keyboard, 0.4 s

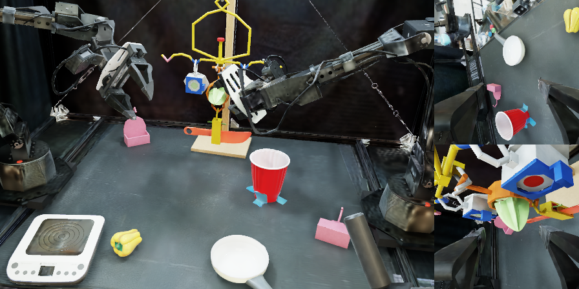R 31 390 991, -39 35 85, 57 82 -7, 62. L -149 341 793, 47 56 -68, -57 78 25, 62. Camera 618, 2 47 88, 100 -4 0

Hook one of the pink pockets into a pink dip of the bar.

R> d5 r1 s6 l1
